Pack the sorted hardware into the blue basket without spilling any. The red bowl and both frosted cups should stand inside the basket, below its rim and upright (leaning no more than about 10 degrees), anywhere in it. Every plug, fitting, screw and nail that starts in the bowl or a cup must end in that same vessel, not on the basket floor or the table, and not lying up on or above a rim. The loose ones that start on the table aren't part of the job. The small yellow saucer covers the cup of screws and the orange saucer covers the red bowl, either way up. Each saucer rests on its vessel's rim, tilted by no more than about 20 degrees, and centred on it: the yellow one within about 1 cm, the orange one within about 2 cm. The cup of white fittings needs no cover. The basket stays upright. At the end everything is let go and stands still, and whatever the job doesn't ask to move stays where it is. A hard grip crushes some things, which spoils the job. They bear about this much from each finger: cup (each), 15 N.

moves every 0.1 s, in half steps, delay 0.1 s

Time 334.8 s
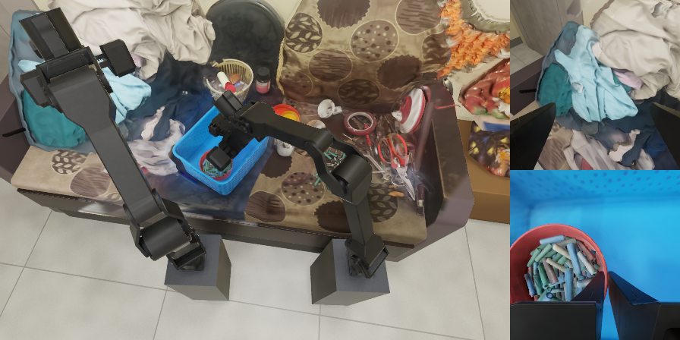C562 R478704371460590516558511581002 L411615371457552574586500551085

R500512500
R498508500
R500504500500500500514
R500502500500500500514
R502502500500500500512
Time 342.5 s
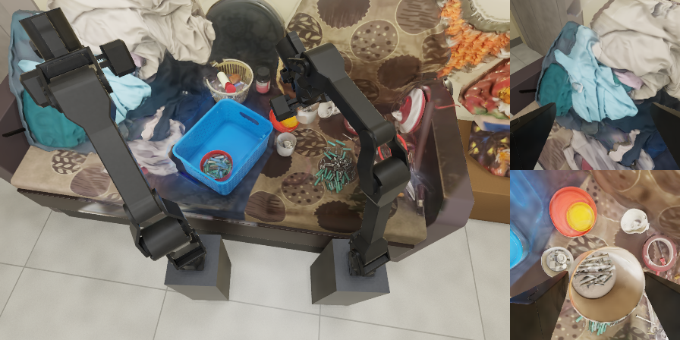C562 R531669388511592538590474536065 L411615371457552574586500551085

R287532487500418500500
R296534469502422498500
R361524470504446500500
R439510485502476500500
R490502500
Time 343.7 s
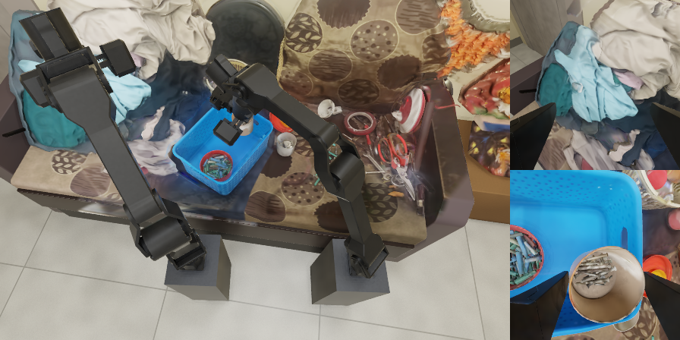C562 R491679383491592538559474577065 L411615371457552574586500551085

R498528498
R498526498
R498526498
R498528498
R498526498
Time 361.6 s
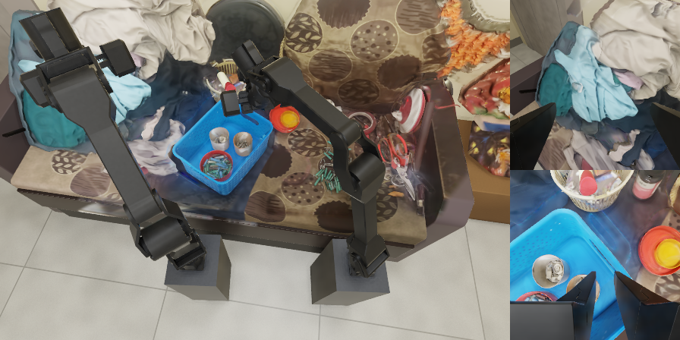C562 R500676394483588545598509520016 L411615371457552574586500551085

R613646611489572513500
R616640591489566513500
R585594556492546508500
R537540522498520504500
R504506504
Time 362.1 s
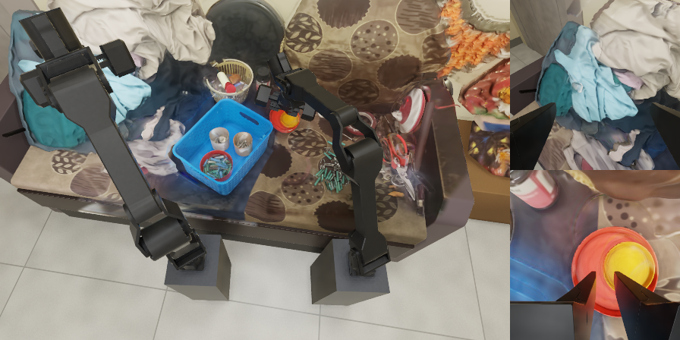C562 R523703413497590543595516473016 L411615371457552574586500551085

hold
hold
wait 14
R500508500
R500520502
R498524504
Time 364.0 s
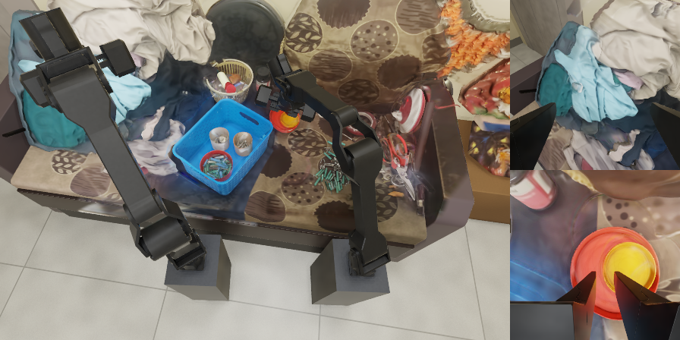C562 R522703413497590544595516474016 L411615371457552574586500551085

R500524504
R500522504
R498522504
R498524506
R498524504
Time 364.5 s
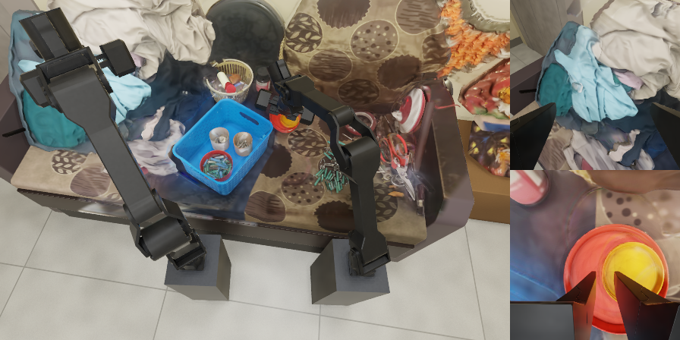C562 R522709414497590544595516474016 L411615371457552574586500551085

R498522504
R498518504
R498512504500500500494
R500510502500500500494
R500506500500500500488
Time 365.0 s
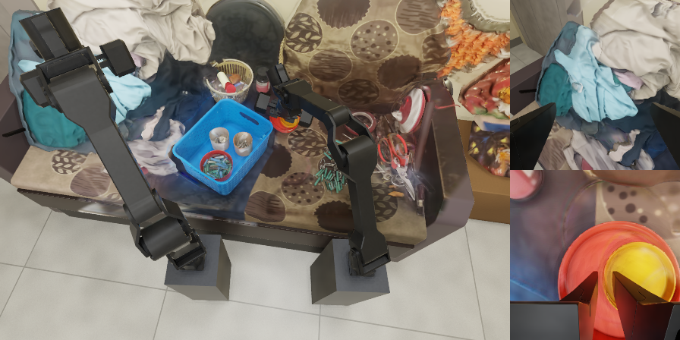C562 R522713415497590544595516474005 L411615371457552574586500551085

R500502500500500500495
hold
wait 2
R500482500500500498499
R502464498
R498434492498498490499
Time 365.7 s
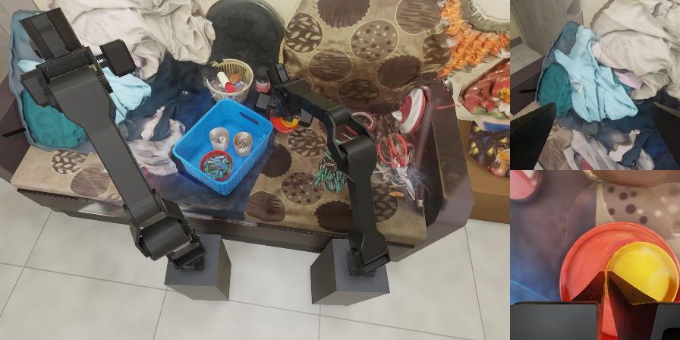C562 R522710415497590543595515474002 L411615371457552574586500551085

R493414484497494482499
R487398473499486480499
R482400465497482482499
R481402467499482486499
R483408469499482486499
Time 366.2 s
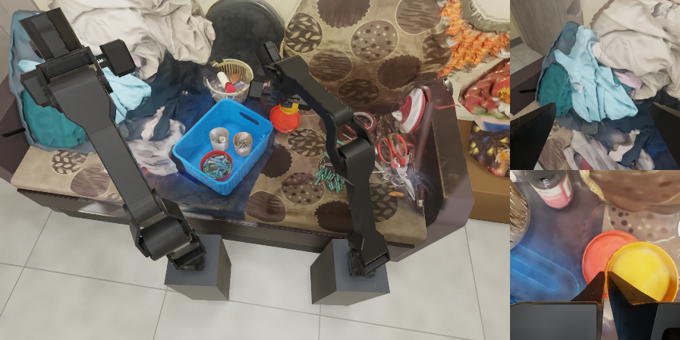C562 R518687409505591542599501485002 L411615371457552574586500551085

R489450480500490492499
R498482492
R502504500
hold
hold
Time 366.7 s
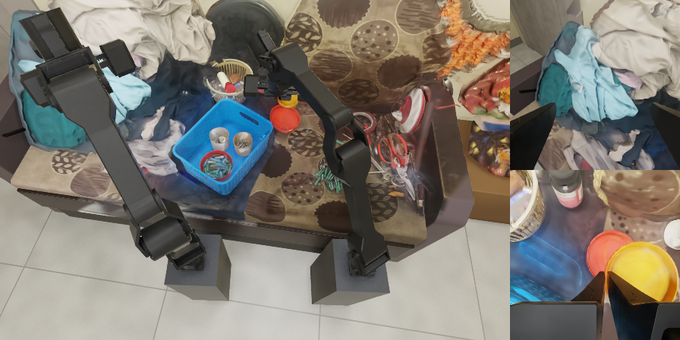C562 R517680407507591542599497490002 L411615371457552574586500551085

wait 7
R475502487500490500499
R422504451500464500499
R364504406500434498499
R340508373500418498499
R358506370502422500499
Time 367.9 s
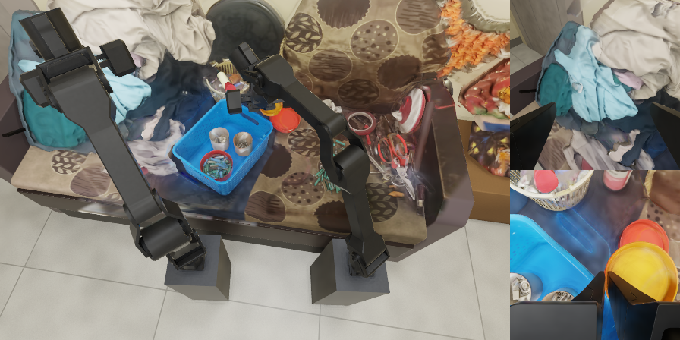C562 R495681390491591541596497527002 L411615371457552574586500551085

R410506406502446500499
R466504459500478500499
R496500492
hold
hold
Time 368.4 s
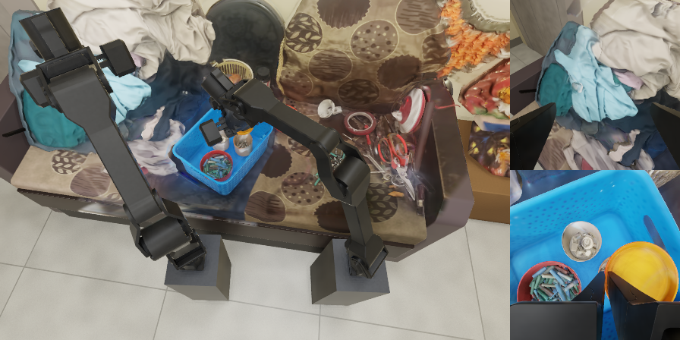C562 R484682379481591538587498549002 L411615371457552574586500551085

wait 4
R498512498
R498524498
R496530496
R496528498
R498528498
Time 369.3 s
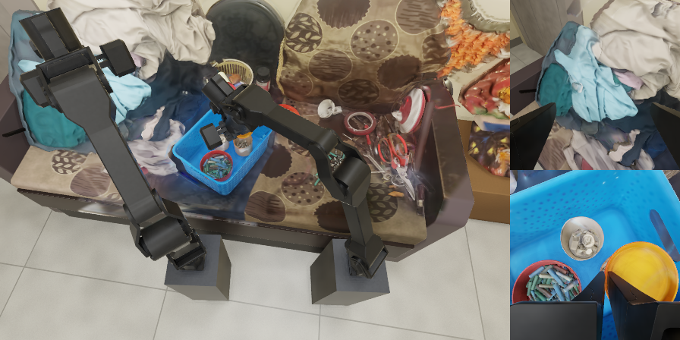C562 R484687378481591538587498549002 L411615371457552574586500551085

R498528500
R500528500
R500528500
R500528500
R498528500
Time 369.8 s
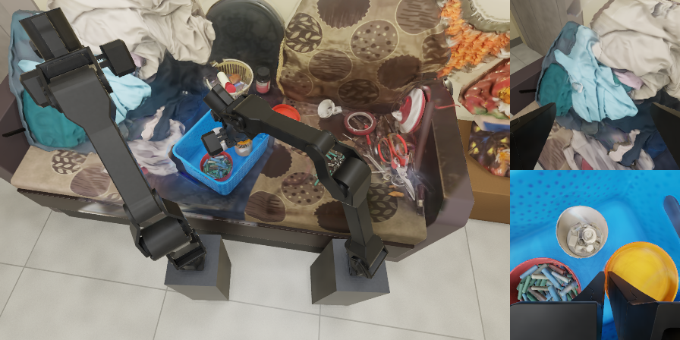C562 R483694377481591538587498549002 L411615371457552574586500551085

R498524500
R500520500
R500512500
R500508500
R500504500502500500514
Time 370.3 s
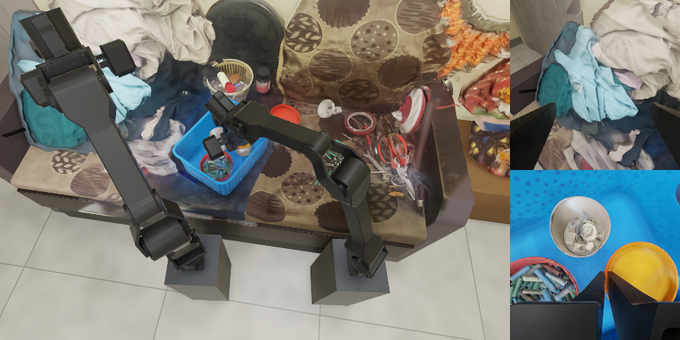C562 R483698378481591538587498549002 L411615371457552574586500551085

R500502500502500500509
R500500500500500500507
R500500502500500500494
R500500500500500500506
hold
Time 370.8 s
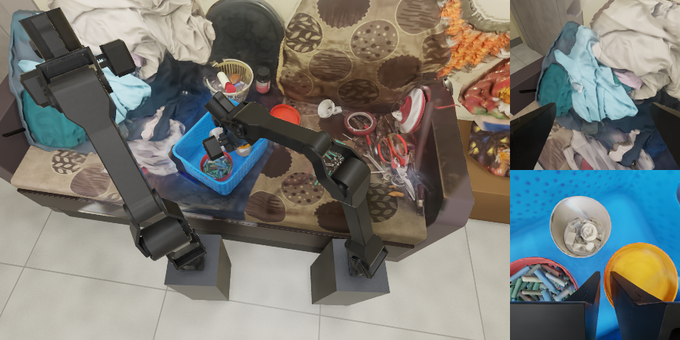C562 R483698378481590538587498549009 L411615371457552574586500551085

hold
hold
R500480500
R500460500
R518436507
R539424514
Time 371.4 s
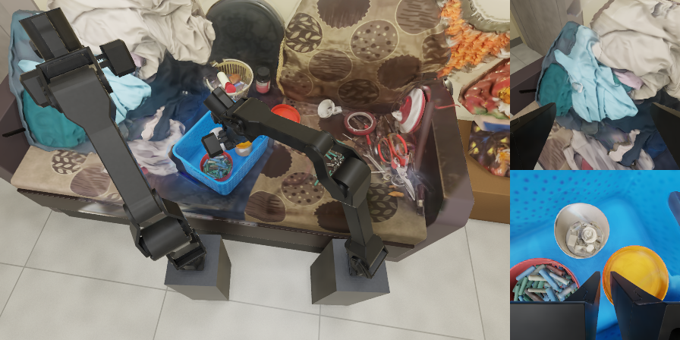C562 R484692378481590538587498548009 L411615371457552574586500551085

R563424523500500498507
R577428529500500498507
R577436531500500500508
R571440529
R541466516
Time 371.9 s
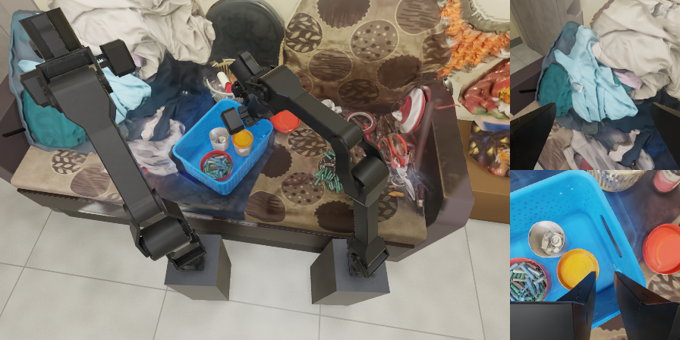C562 R501674386481590538588498548017 L411615371457552574586500551085

R512488503
hold
hold
hold
hold
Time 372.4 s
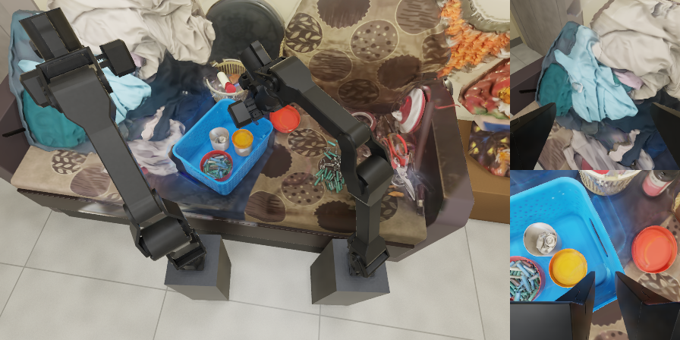C562 R503672386481590538587498549017 L411615371457552574586500551085

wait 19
R513514513498508502500
R546554552492532510500
R592600588487560519500
R631634602481580527500
R650640587481584529500
R641622560485572527500
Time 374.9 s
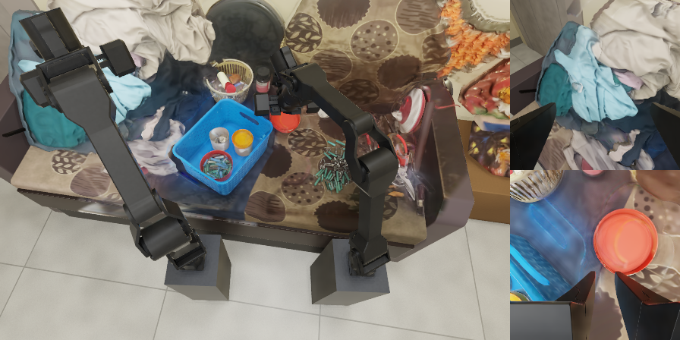C562 R523693402485592537599513506017 L411615371457552574586500551085

R595578530491548516500
R538532510496520506500
R504504502
hold
hold
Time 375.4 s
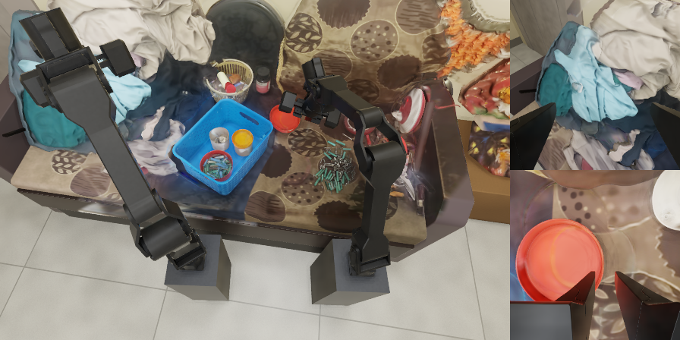C562 R538706407487592536595522477017 L411615371457552574586500551085

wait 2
R498510504
R498522508
R496528508
R496526508
R494526506
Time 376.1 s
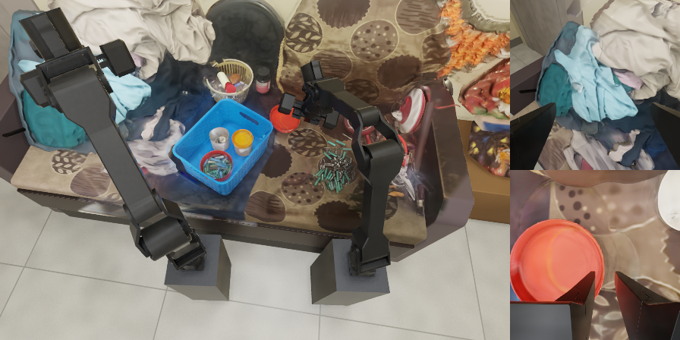C562 R538711409487592536595522477017 L411615371457552574586500551085

R496528506
R496524506
R498518504
R498512502498498500493
R498508502498498500493
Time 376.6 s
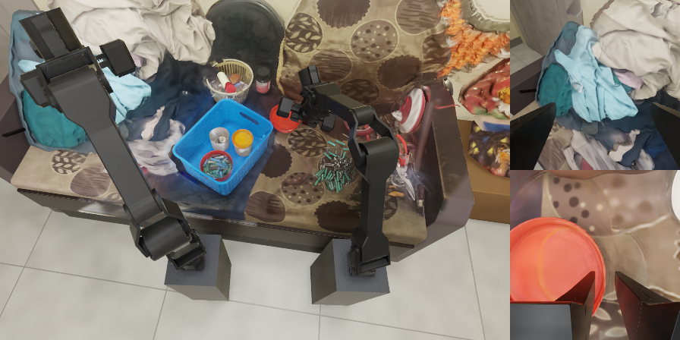C562 R537716410487593536595522477015 L411615371457552574586500551085

R498504502500500500486
R500502500500500500495
hold
hold
hold
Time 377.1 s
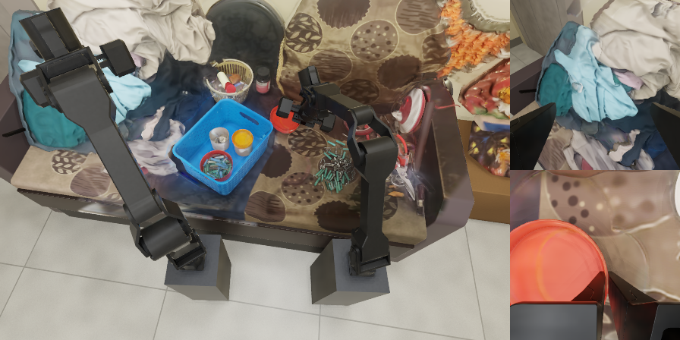C562 R537716410487593535595522477002 L411615371457552574586500551085

R500484492
R497470484
R493442480500498494499
R489424480497496486499
R481406481497488486499
R475398479499482488499
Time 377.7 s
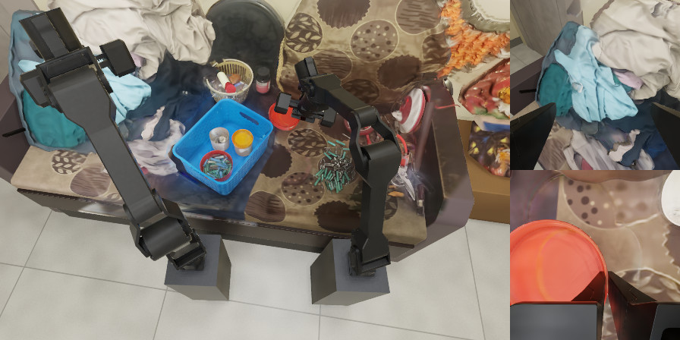C562 R535701406492594533597515480002 L411615371457552574586500551085

R471394477500478490499
R473394477500478490499
R473402479500480490499
R475410479500482490499
R485448489500488494499
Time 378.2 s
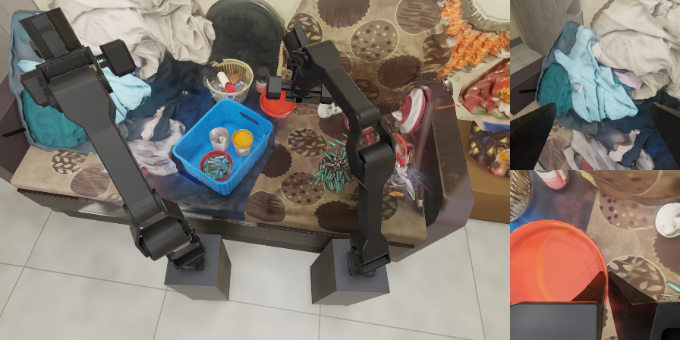C562 R528676401494595531600507498002 L411615371457552574586500551085

R498482496
hold
hold
hold
hold
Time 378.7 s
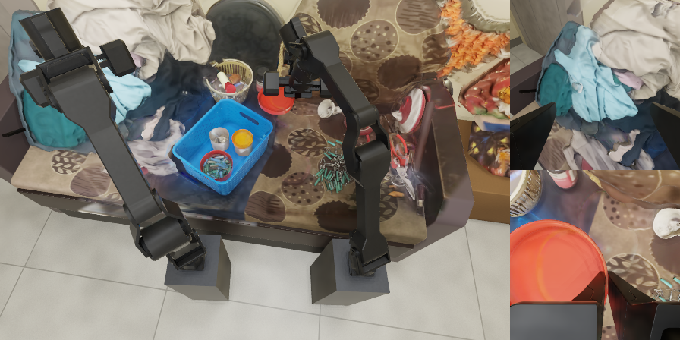C562 R528674401494595531600506501002 L411615371457552574586500551085

R476504495500490500499
R417518474500464500499
R349536443500434500499
R308552408500412498499
R307552386502408498499
R339546387502420500499
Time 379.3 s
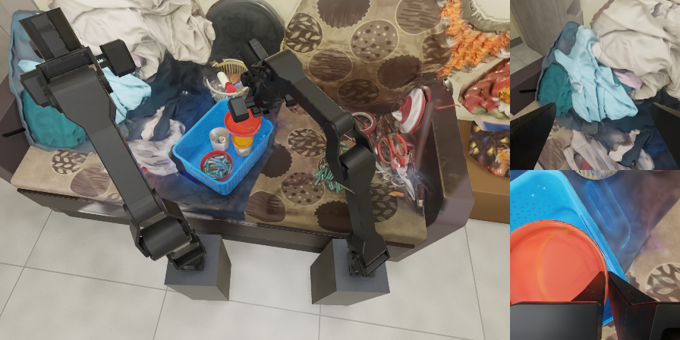C562 R492683384479595523584505554002 L411615371457552574586500551085

R400530420502448500499
R461514468500480500499
R494504496
R502500504
hold
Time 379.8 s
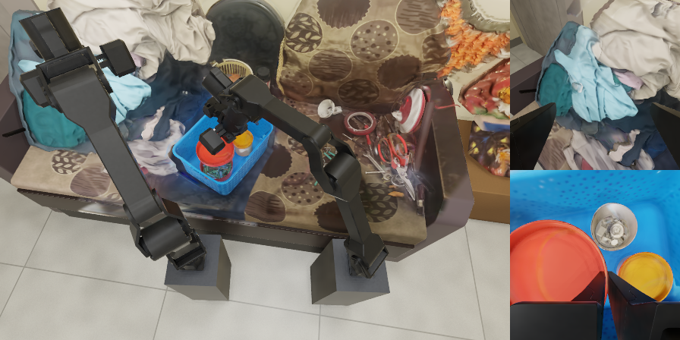C562 R480687374474595518570506571002 L411615371457552574586500551085

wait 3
R498510494
R496518490
R496524490
R496524492
R498524494
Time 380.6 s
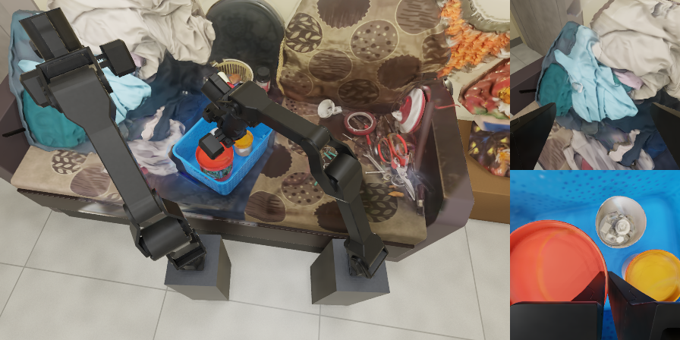C562 R479691372474595517570506571002 L411615371457552574586500551085

R498524496
R498524500
R498526500
R498526500
R500528502
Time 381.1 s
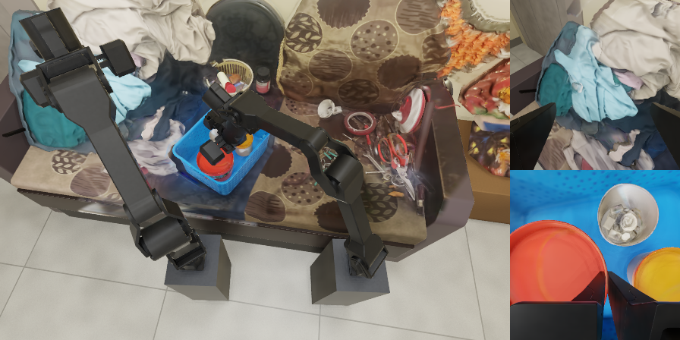C562 R479697371474595518570506572001 L411615371457552574586500551085

R500522502
R500518502
R500512500
R500508500
R500506500500500500514
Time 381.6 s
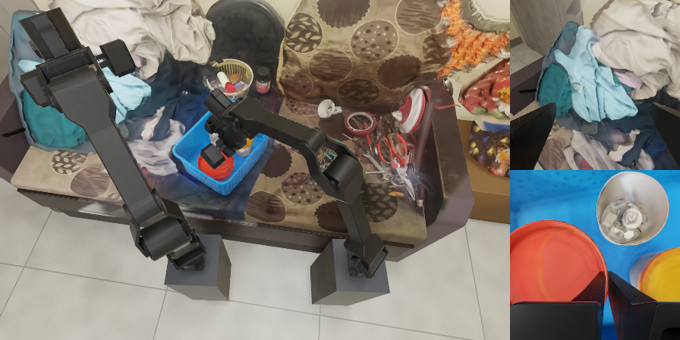C562 R479701371473595518570506571001 L411615371457552574586500551085

R500502500500500500512
R500502500500500500510
hold
hold
hold
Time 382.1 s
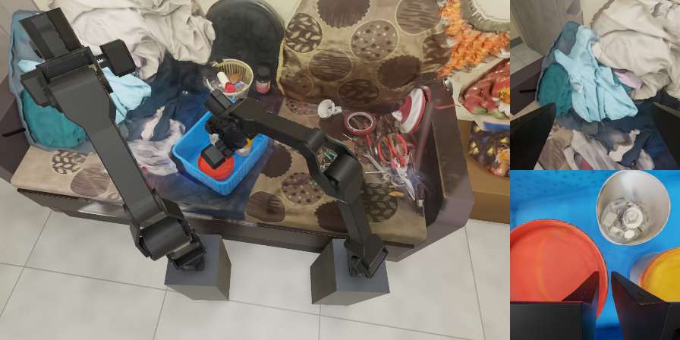C562 R479701371473595518570506571011 L411615371457552574586500551085

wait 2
R502482500
R502464500
R510434496500500500513
R518416489500500500513
R529406477500500500532
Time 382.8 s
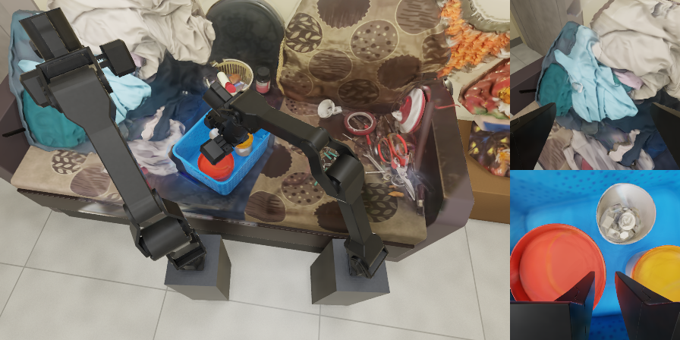C562 R481690370474595518570506571027 L411615371457552574586500551085

R537406470500500500523
R537412470500500500535
R535418470500500500518
R519454483500500500511
R506482494
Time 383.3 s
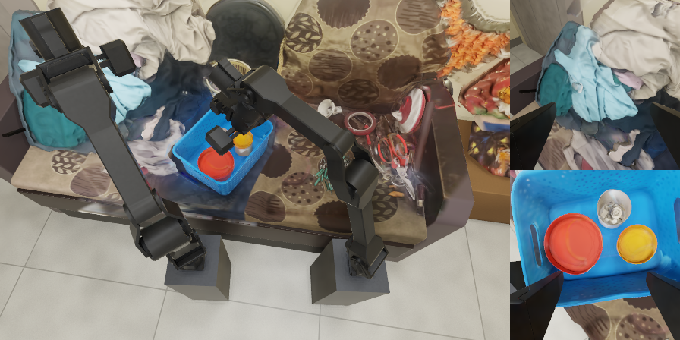C562 R488670364474595518570506571070 L411615371457552574586500551085

hold
hold
hold
hold
hold
